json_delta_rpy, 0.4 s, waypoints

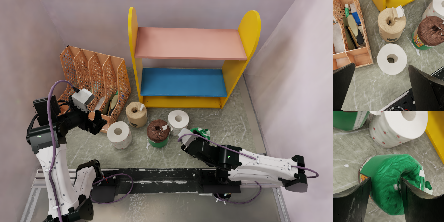R 143 -159 135, 72 37 -59, 66 -61 43, 48. L 191 257 296, 71 -48 -51, -56 -83 1, 90. Camera -175 -5 946, 52 -3 -86, -1 -100 3

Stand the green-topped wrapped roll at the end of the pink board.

{"right": {"position": {"x": 19.6, "y": -30.3, "z": 100.0}, "rotation": {"roll": 2.7, "pitch": -7.0, "yaw": -2.8}, "grip": 0.03}, "left": {"position": {"x": -0.2, "y": -0.5, "z": -0.8}}}
